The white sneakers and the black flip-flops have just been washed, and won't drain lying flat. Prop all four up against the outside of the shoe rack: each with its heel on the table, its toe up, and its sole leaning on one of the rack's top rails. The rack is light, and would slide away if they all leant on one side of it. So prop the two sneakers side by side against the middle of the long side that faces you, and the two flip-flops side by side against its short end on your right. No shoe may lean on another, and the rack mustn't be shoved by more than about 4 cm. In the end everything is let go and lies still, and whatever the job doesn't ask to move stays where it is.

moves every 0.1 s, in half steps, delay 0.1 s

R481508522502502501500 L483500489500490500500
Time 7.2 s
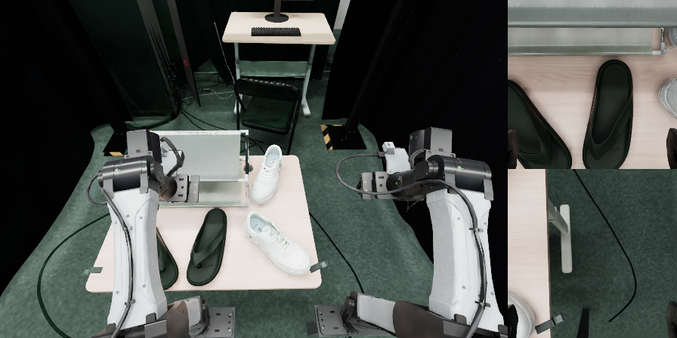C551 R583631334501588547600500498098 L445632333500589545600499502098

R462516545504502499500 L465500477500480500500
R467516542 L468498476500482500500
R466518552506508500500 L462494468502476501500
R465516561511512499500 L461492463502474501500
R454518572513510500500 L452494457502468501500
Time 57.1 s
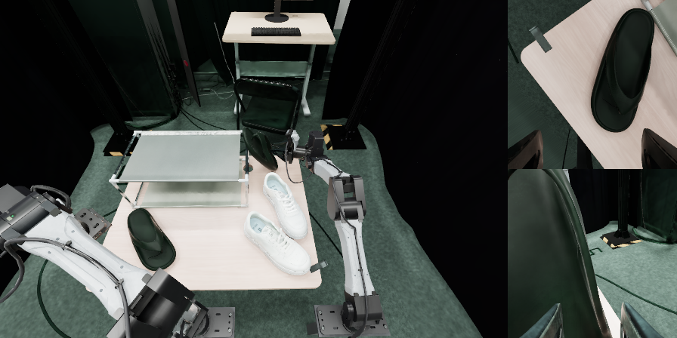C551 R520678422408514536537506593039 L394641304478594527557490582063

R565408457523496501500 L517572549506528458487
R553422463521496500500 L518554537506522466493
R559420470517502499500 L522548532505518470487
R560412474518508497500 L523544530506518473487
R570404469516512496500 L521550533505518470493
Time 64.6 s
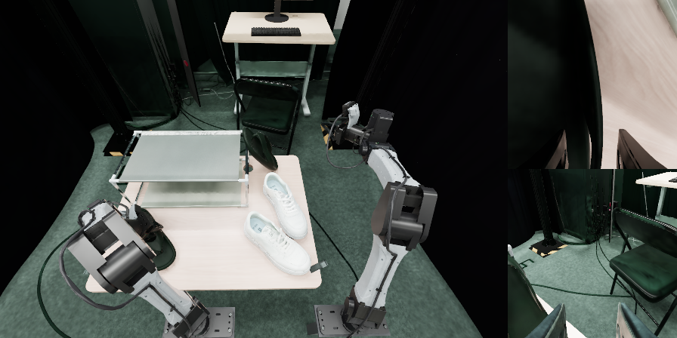C551 R566636414435516574575500566035 L409696333536588531565452559035

hold
L500500500500500500466
L500500500500500500466
L500500500500500500488
L499500498499500502494
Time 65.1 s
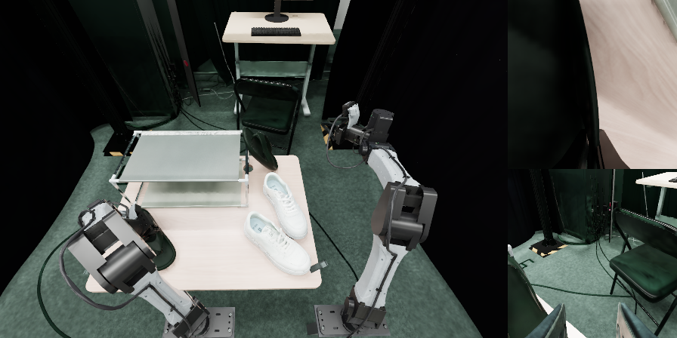C551 R566636414435516574575500566035 L409696333537587532565451558007

L499500498499500502494
L499500498499500502494
L498478493
L499454489
L507430462499506502494
L517408436499512502494
L531406430503526505494
L543418431505538506494
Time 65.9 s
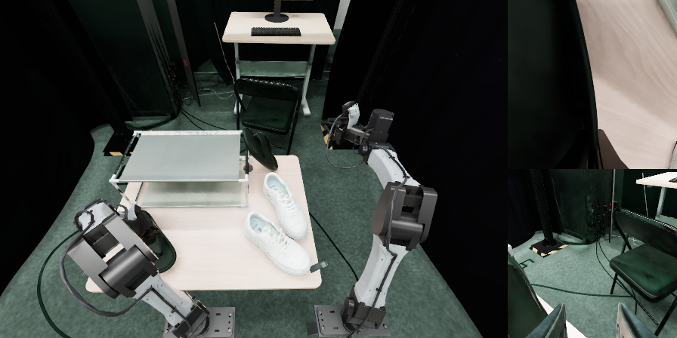C551 R566636414435516574575500566035 L412690328539587530566451557007

L559442440501550502494
L568460445499554502494
L575470451498558501495
L578472454499558502495
L576474460502558501495
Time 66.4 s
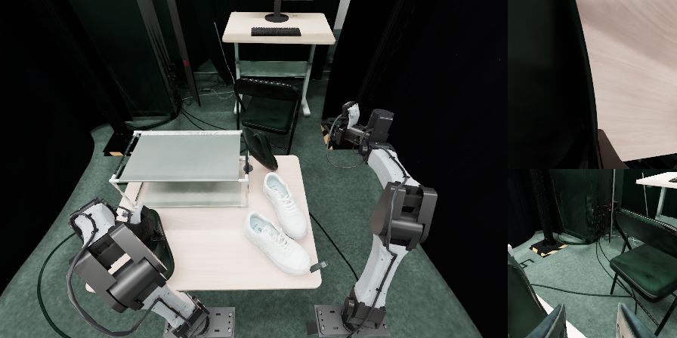C551 R566636414435516574575500566035 L422683319545587519579451537007

L574478461502556501495
L571482465500556500495
L572484469502556501495
L569486472502556501495
L568488474502554501495
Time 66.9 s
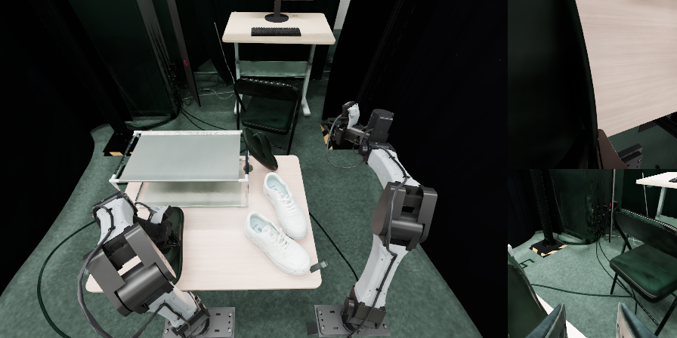C551 R566636414435516574575500566035 L436682315550587502587450508007

L565494478502554501495
L564498479502552501495
L561504485502552501495
L557508490504552501495
L549518498506546502495
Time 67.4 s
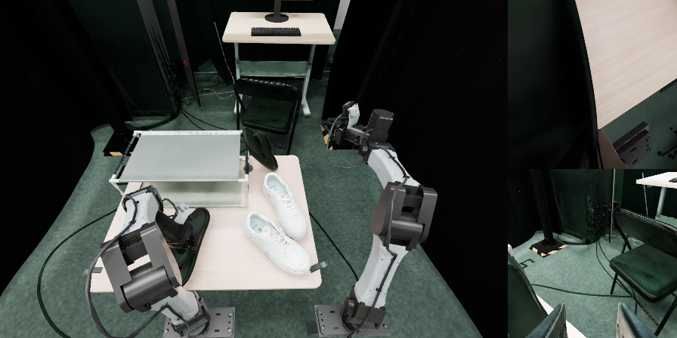C551 R566636414435516574575500566035 L450684312548586484583450478007

L539524501506540502495
L523518501504526501495
L512522501502520501495
L506524500502516501495
L506526500500514500495
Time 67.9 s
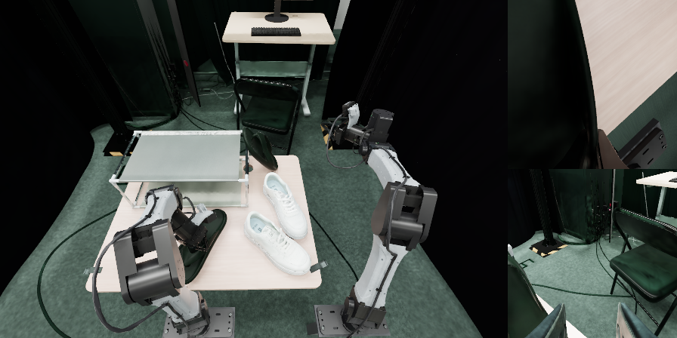C551 R566636414435516574575500566035 L457689313544587477577451460007

L504524499500510500495
L502518501502508501495
L498516499
L498512499
L499512498
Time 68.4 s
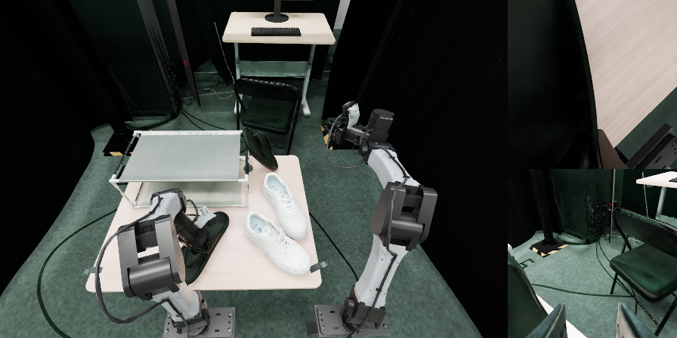C551 R566636414435516574575500566035 L458694313543587476576451457007

L497514497
L499510496
L499504496498504499525
L499504496498504499525
L499504496498504499518
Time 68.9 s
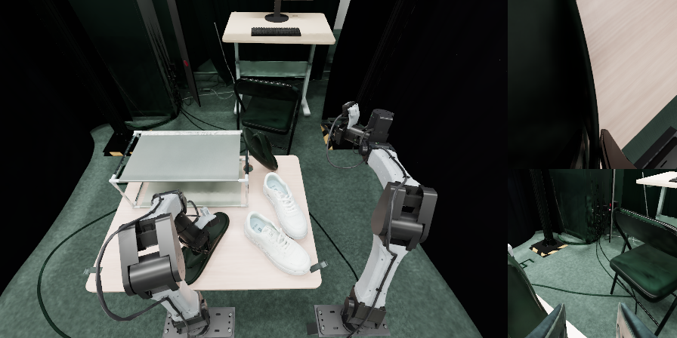C551 R566636414435516574575500566035 L458696313542588477576452457021

L499502496
L500500494
L500500494
L499500496
L499498496
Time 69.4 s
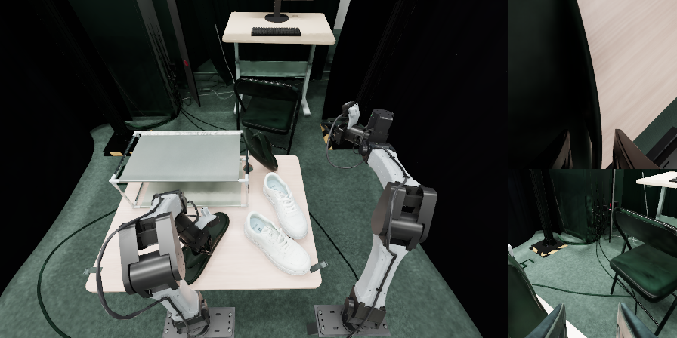C551 R566636414435516574575500566035 L458696313542587476576452456030

L499498496
L499498496
L501496498
L501498498
hold
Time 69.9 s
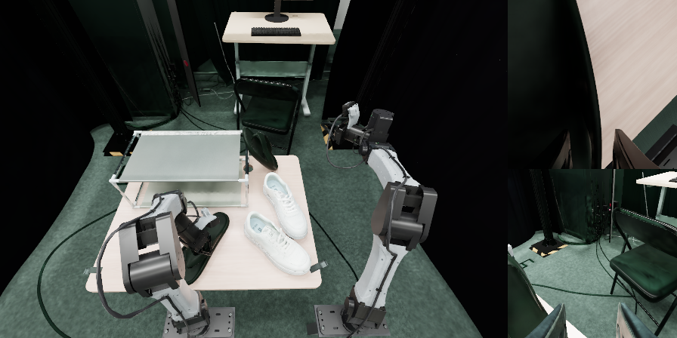C551 R566636414435516574575500566035 L458696313542587475575451456030

hold
hold
L491478508
L483458516
L477440529
L476434532
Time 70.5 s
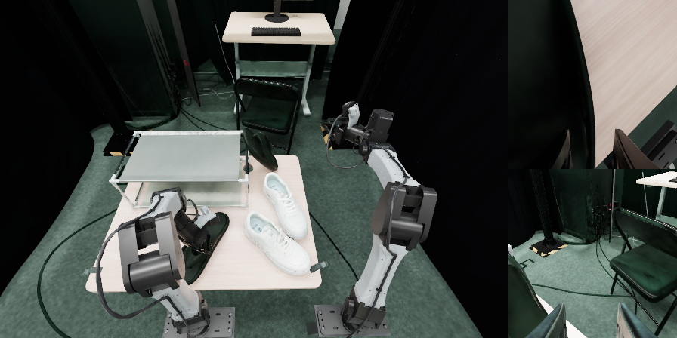C551 R566636414435516574575500566035 L457693314542587475575451455030

L478426533500502500500
L484420533498506499500
L502422528505518506500
L522428519509532511500
L539444509512542514514
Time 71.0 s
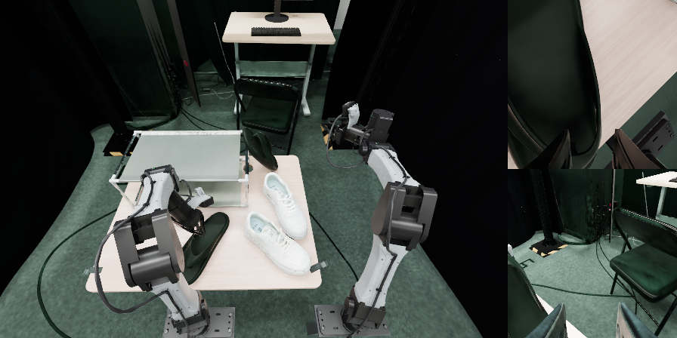C551 R566636414435516574575500566035 L454679324539589477574455450030

L547452512516546517514
L544458515520544518521
L542458521523544519514
L543462523525544520521
L545464526528544519515
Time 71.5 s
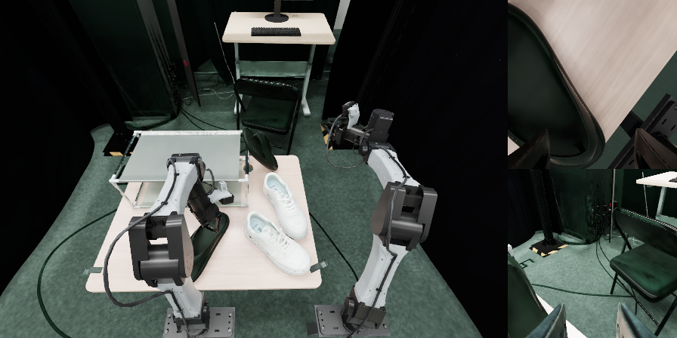C551 R566636414435516574575500566035 L465673326522594473557466426060

L546468526526544518521
L548468529528544519514
L550470534528544519521
L552474534525544520515
L554480537523544519507
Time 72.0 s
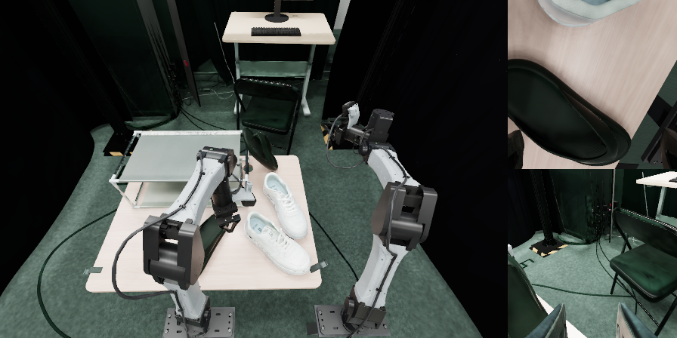C551 R566636414435516574575500566035 L477668329504598481533481407094

L554488537521544521500
L554492535521544521500
L556492537521546521500
L557488540523546519500
L559488540523546519500
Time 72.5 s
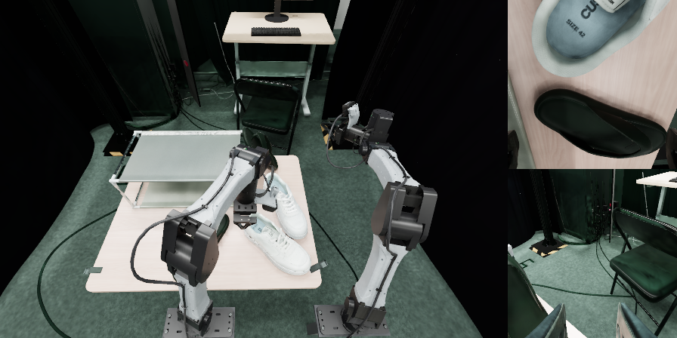C551 R566636414435516574575500566035 L490666334487599493503494400097

L559490540522546519500
L561492541522546519500
L560492543521546521500
L561494541521546521500
L561492541521546521500
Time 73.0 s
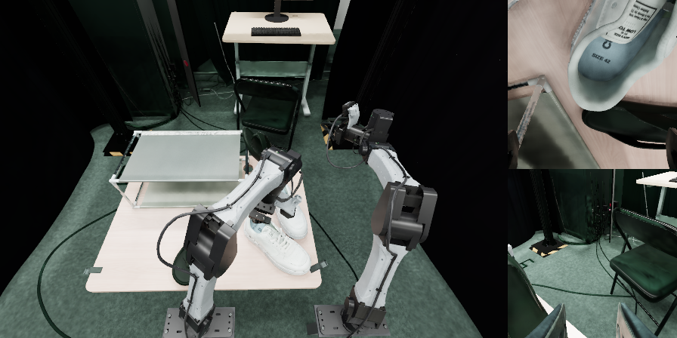C551 R566636414435516574575500566035 L503666338476597509471501404097

L561494541522548519500
L560494543522548519500
L562496545522548519500
L566500551522550519500
L568502553520550516500
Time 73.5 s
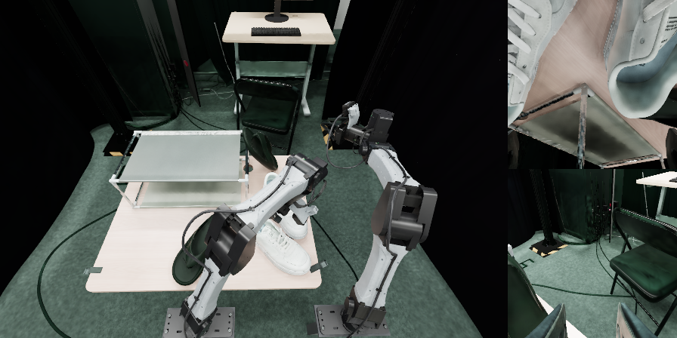C551 R566636414435516574575500566035 L515667343469592525442502419097

L567506555520550516500
L563506554519548514500
L550504548516536509500
L541506545513528506500
L533508543512522501500
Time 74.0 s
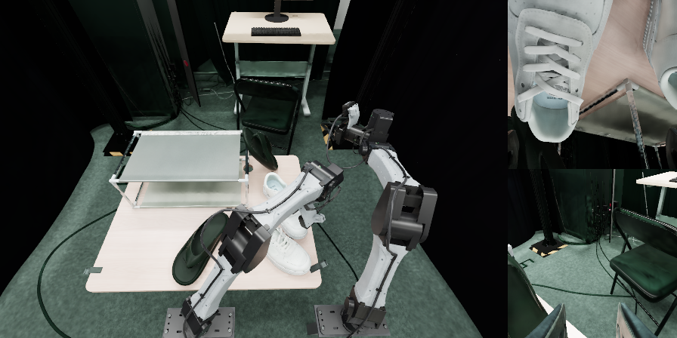C551 R566636414435516574575500566035 L525670348468587538421498439097

L529510542510520501500
L525512537509516498500
L521514533507514498500
L520514531507512498500
L521516529506510500500
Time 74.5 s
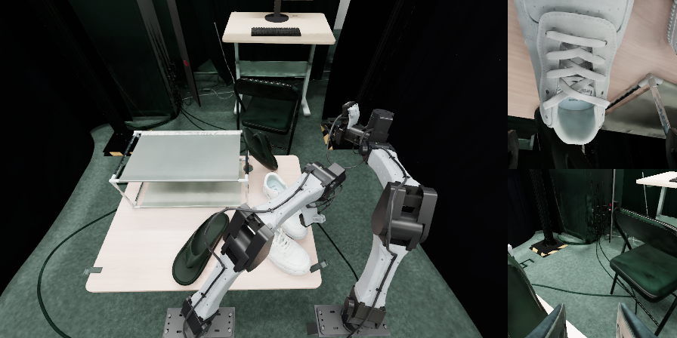C551 R566636414435516574575500566035 L528672352472586542414497449097

L519520528504508499500
L517518526504508499500
L513508525507504498500
L512500522507502496500
L511498520508500494500
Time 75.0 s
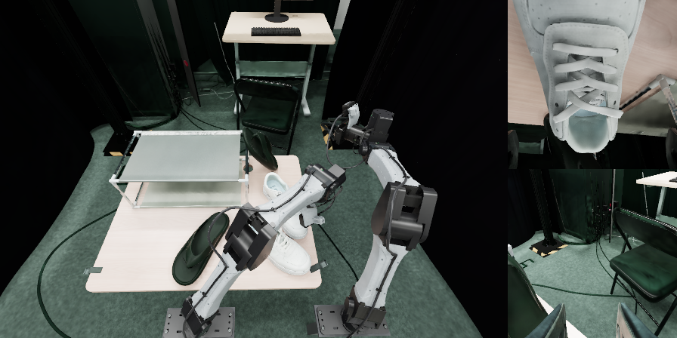C551 R566636414435516574575500566035 L530675353472586543412494454097

L509498519508498494500
L509498519508498494500
L506498516507498496500
L502498513
L499500510
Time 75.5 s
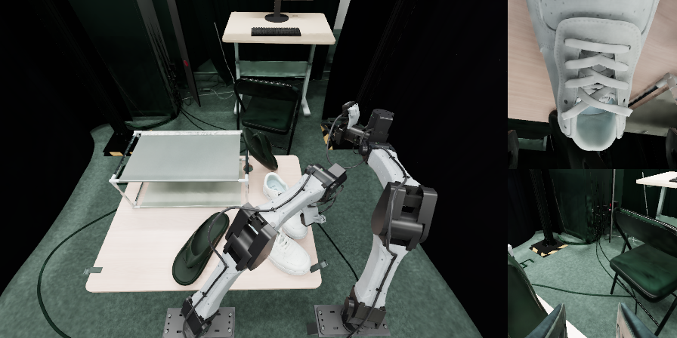C551 R566636414435516574575500566035 L531675355474586545411497454097

L498500506
L497502503
hold
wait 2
L498506501489498495500
L497512503478494489500
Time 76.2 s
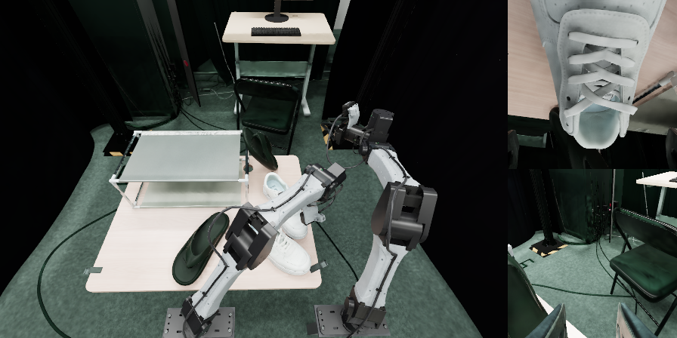C551 R566636414435516574575500566035 L531675356474585546412498453097

L492530512470492483500
L488550513462492480500
L483562509469496487500
L489560507478502491500
L497550503485506494500
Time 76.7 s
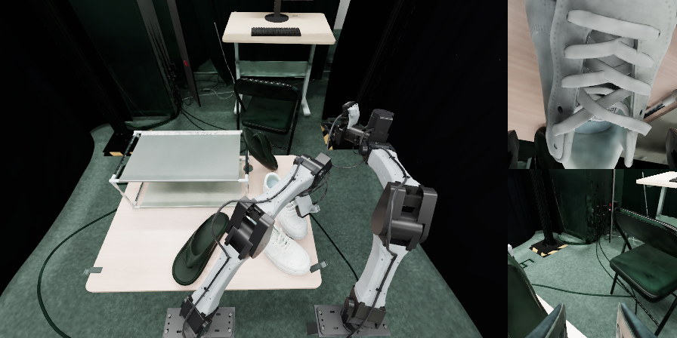C551 R566636414435516574575500566035 L527682362478592532415498447097

L505544504491506495500
L505536504493504494500
L503534505495504496500
L501530502495504496500
L501526502495504496500
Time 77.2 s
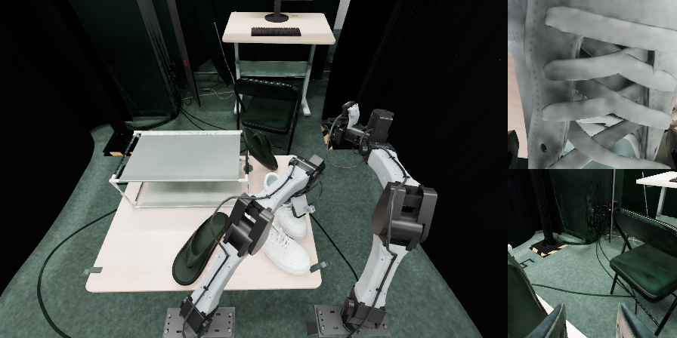C551 R566636414435516574575500566035 L526688364479593530415498448097

L502526501495502496500
L499526502494502498500
L500528500494502498500
L501524496494502498500
L502518494494502498500
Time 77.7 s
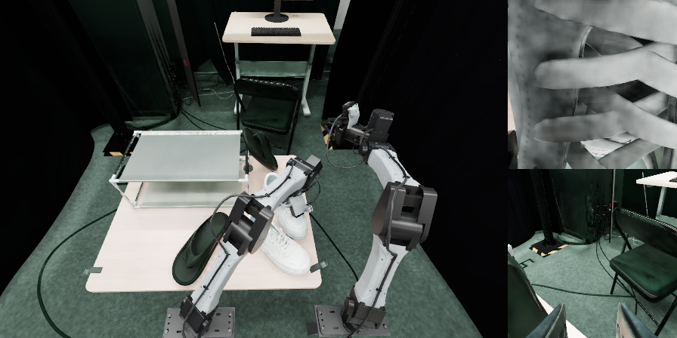C551 R566636414435516574575500566035 L525691366480593530415498448097

L504514493494502498500
L505512491494502498500
L503512490494502498500
L503510490494502498500
L502508492
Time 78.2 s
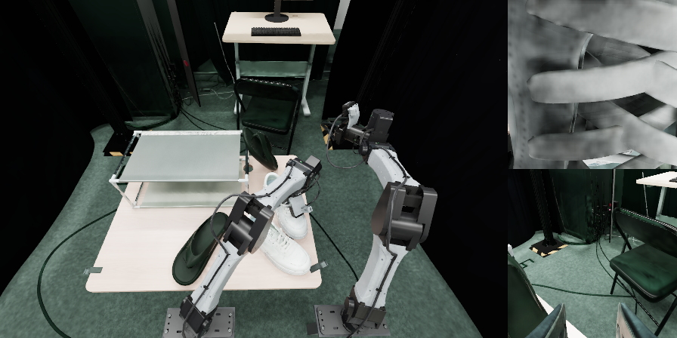C551 R566636414435516574575500566035 L525692366480593530414498448098

L502506494
L501504496
L499502496
hold
hold
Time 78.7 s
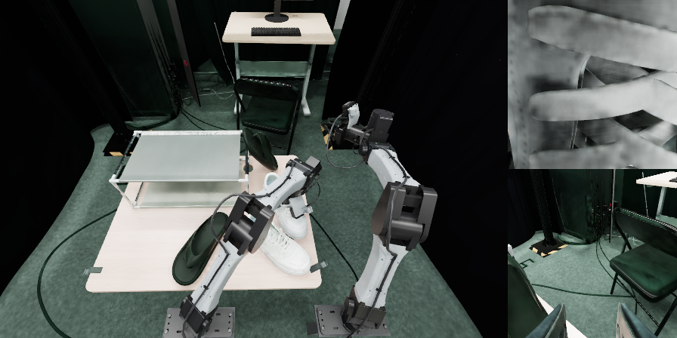C551 R566636414435516574575500566035 L526693366481594528414498449098

hold
L499500498500500500460
L499500498500500500460
L498498499500500500460
L498498499500500500460
L498498499500500500460
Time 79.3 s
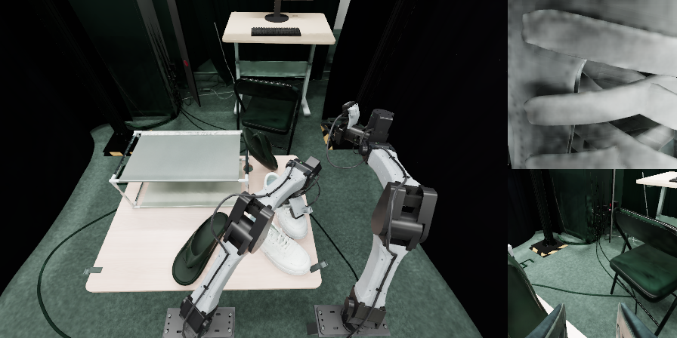C551 R566636414435516574575500566035 L525693365481594528414498449083

L501472502502500499490
L503446505505500497490
L505414504509498492490
L510384501513496485490
L515370492521492473490
L520360481526490460490
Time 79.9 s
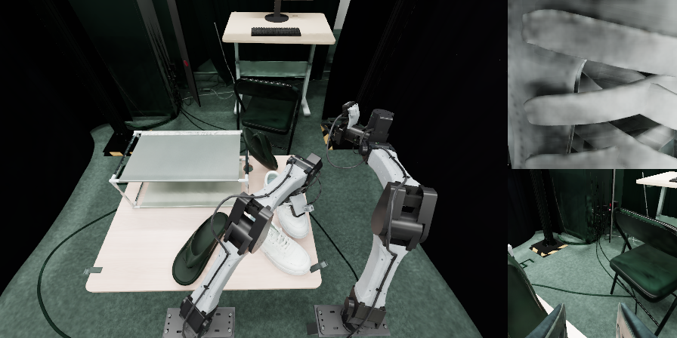C551 R566636414435516574575500566035 L526689365482595526414498449083

L519354470531488453490
L527348473535488446490
L532356478538488442490
L532372478538490442490
L529384473538492442490
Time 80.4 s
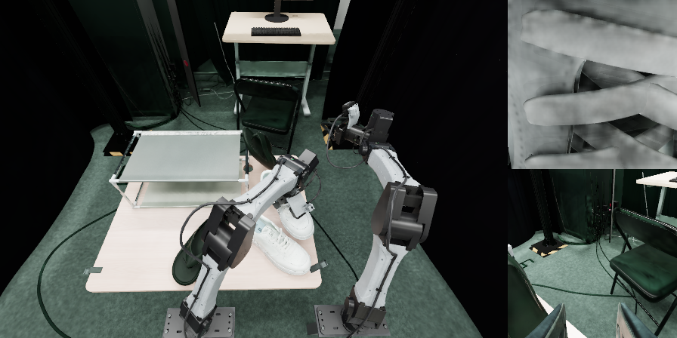C551 R566636414435516574575500566035 L523675356496595532419516443083

L527384471538492442490
L523380471541492439490
L521374473542492435490
L515372471543492433490
L511372470543492433490
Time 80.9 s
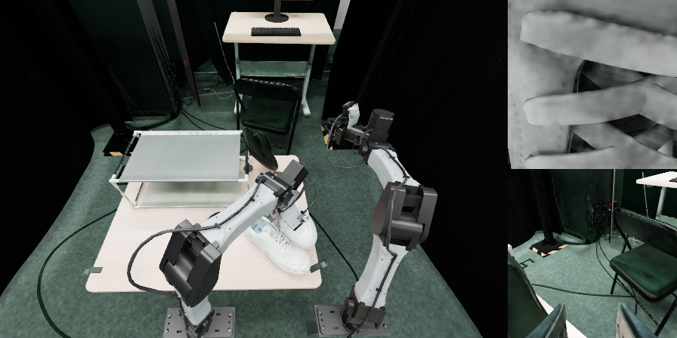C551 R566636414435516574575500566035 L518668344514590541427537442083

L503374470543492431490
L495376469541492431490
L510386488536494442490
L505388491534494441490
L490394493534490441490
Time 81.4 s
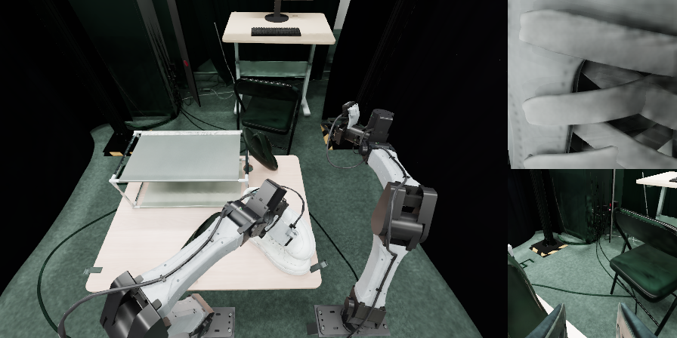C551 R566636414435516574575500566035 L512661332531580551440559445083

L490402497532492447490
L478394496533490445490
L478388498536490442490
L481396501533490445490
L471398500532490447490
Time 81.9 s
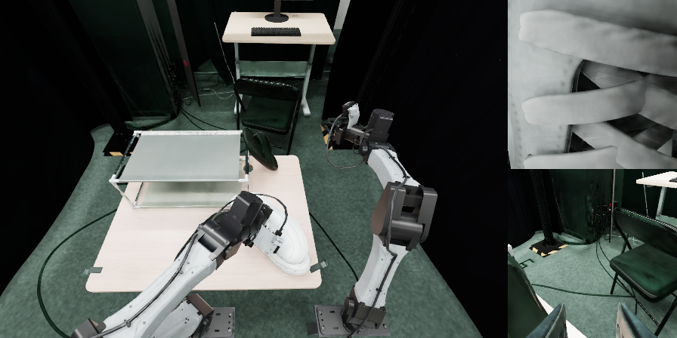C551 R566636414435516574575500566035 L502659326540571558455570444083

L466398502531488445490
L466404502530488448490
L460406501530488448490
L458410500529490450490
L450420500525486451490
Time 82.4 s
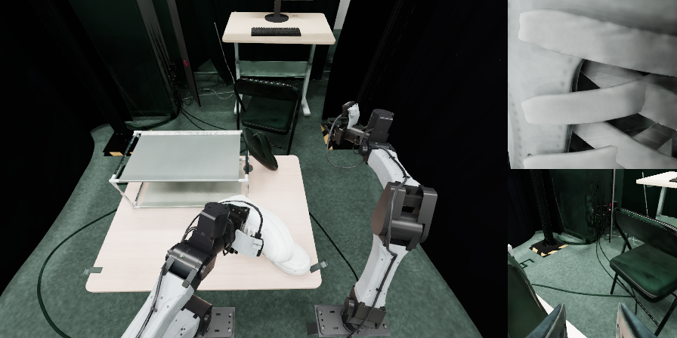C551 R566636414435516574575500566035 L489657323544562566477578442083

L452424498523488457490
L461428499520490460490
L462434501520490462490
L462440501517490463490
L462442503517488465490
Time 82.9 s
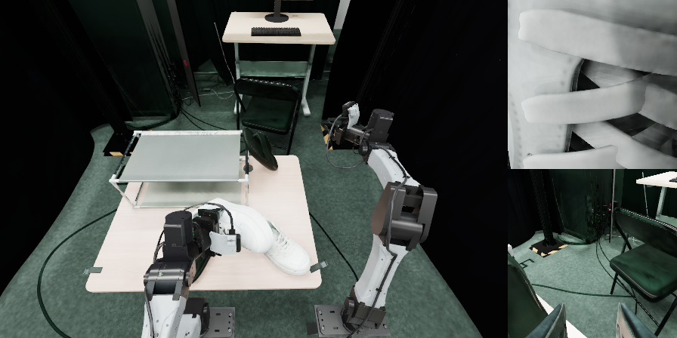C551 R566636414435516574575500566035 L473658322540556573505578438083

L458444506514486467490
L456446508512484468490
L451448511510482467490
L447450516508480467490
L448446520507478469490
